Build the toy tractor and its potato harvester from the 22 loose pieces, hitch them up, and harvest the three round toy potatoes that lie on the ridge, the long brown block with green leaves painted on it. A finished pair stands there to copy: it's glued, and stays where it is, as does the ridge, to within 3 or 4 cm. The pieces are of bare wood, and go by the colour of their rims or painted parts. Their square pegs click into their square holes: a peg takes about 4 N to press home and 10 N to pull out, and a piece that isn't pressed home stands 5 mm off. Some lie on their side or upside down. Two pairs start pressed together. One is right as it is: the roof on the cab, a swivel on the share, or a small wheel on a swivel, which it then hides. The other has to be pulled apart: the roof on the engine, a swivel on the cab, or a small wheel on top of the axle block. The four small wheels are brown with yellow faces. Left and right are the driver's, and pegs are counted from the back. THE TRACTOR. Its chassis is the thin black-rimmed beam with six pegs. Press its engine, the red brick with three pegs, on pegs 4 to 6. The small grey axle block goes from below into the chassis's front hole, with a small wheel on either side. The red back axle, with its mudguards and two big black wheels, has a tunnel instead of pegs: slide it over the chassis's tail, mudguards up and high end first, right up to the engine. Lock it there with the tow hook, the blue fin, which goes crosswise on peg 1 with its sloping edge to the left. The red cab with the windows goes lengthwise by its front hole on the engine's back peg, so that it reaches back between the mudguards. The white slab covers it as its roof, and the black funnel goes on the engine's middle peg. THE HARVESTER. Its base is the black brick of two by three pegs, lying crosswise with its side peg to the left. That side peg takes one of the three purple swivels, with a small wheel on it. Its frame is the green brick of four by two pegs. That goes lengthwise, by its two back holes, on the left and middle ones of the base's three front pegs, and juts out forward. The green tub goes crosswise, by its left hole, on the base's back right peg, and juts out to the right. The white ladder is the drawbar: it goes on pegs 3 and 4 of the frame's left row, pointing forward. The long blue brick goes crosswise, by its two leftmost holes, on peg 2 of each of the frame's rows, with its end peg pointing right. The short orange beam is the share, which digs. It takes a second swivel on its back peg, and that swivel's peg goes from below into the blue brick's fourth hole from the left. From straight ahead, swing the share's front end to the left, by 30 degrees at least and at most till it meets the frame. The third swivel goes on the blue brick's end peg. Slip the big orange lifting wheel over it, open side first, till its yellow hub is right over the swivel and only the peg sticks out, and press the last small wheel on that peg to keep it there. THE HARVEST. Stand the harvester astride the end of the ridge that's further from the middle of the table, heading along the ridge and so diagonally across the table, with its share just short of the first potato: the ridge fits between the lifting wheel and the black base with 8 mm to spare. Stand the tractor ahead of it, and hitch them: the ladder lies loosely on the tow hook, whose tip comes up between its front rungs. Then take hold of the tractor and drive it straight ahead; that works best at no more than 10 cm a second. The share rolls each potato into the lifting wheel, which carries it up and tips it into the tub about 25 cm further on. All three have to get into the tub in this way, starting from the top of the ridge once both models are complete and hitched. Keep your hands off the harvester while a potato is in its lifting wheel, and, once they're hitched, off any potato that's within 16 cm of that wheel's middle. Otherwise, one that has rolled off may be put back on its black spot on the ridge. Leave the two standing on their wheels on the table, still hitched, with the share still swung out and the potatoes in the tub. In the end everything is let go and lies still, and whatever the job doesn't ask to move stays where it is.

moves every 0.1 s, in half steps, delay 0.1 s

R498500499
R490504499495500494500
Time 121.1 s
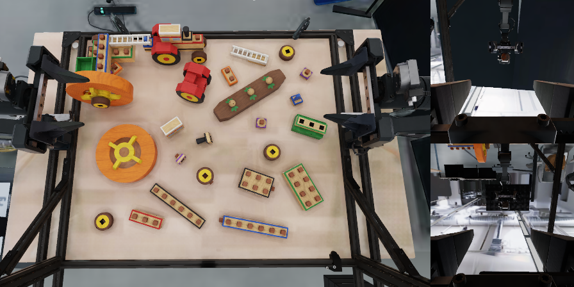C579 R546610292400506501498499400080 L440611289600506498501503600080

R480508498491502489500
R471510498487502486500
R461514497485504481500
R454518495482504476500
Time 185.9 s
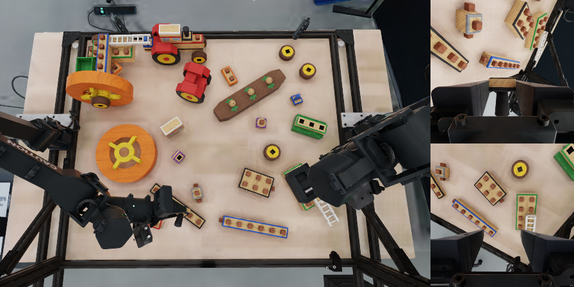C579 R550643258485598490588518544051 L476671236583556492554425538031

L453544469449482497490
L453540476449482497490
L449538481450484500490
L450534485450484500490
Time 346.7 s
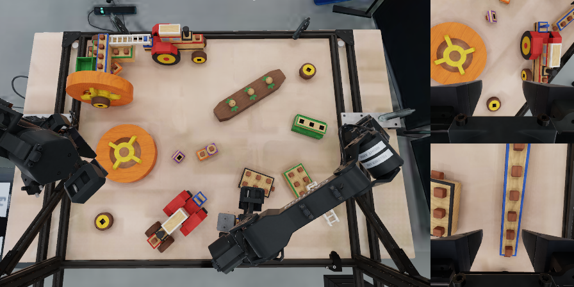C579 R521689228500600500486501401054 L437636262529595488563472428051

R515500484501506498500
R506500493
hold
hold
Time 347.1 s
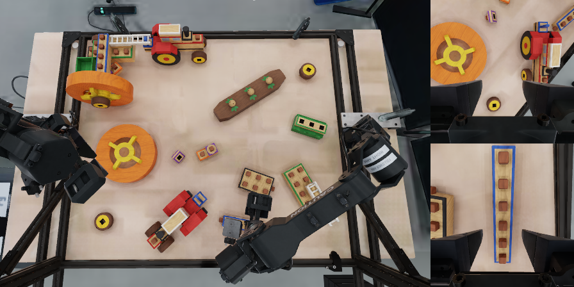C579 R523689225501600501482501402054 L437636262529595488563472428051

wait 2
R500510500
R500518500
R500522500
R500518500
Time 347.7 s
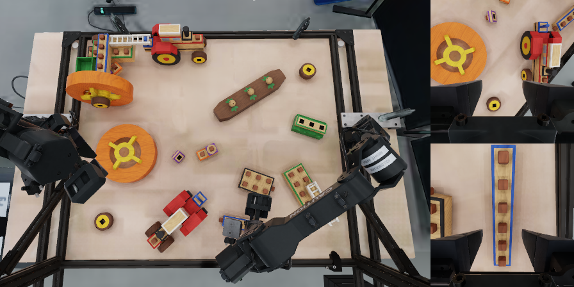C579 R523691225501600501482501402054 L437636262529595488563472428051

R500516500
R500514500
R500512500
R499512502
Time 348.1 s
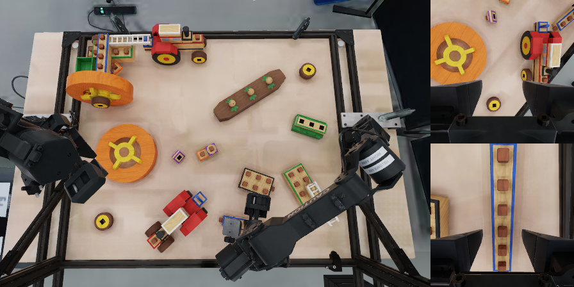C579 R523694225501600501482501402054 L437636262529595488563472428051

R501512502
R500510500
R500508500
R500510500
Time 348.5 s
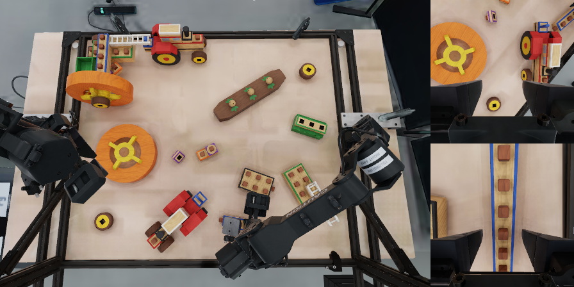C579 R523696225501600501482501402054 L437636262529595488563472428051

R500510500
R500510500
R500510500
R500510500
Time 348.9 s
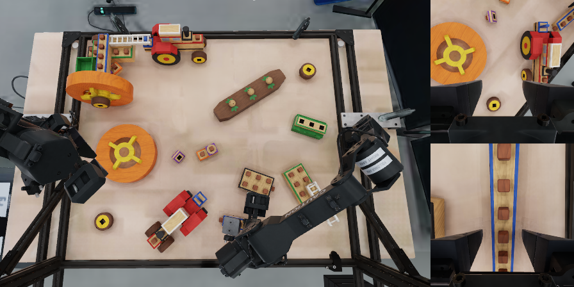C579 R523698225501600501482501402054 L437636262529595488563472428051

R500510500
R500510500
R500508500
R500504500498500499460
